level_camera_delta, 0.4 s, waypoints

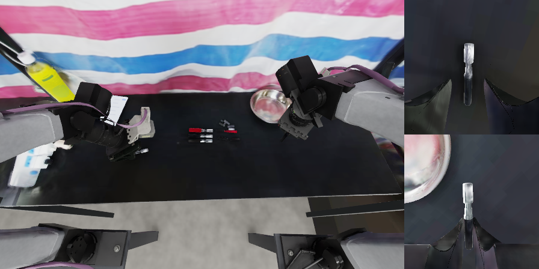R 257 472 253, 36 87 34, 73 -4 -68, 10. L -228 525 214, 43 89 13, 29 0 -96, 40. Camera 551, -1 89 46, 100 1 0

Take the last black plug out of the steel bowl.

R514550484507547495490 L504506498500503499501
